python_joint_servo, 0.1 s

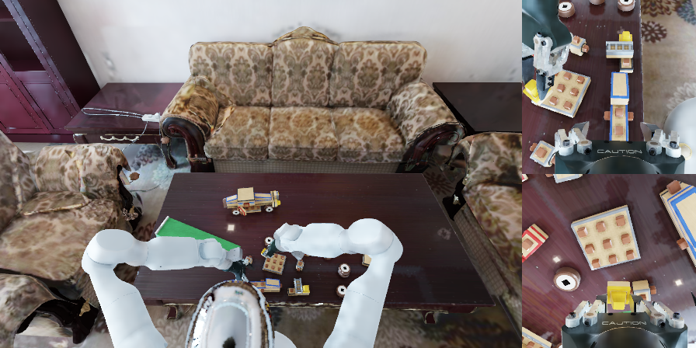R joints 43 64 -107 90 -80 20 2, 545 -28 102, 26 39 -88, -85 53 -2, 31. L joints -42 -53 105 -103 -69 16 18, 417 19 104, 5 -52 -85, -100 -7 -2, 74. Camera -81 -59 1262, 70 4 -71, 3 -100 -3
right.servo_j([0.757, 1.124, -1.869, 1.569, -1.402, 0.354, 0.031])
right.gripper.move(0.031)
left.servo_j([-0.741, -0.919, 1.831, -1.794, -1.200, 0.273, 0.309])
left.gripper.move(0.074)

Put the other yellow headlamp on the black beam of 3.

right.servo_j([0.833, 1.002, -1.988, 1.687, -1.664, 0.242, 0.222])
right.gripper.move(0.000)
left.gripper.move(0.075)
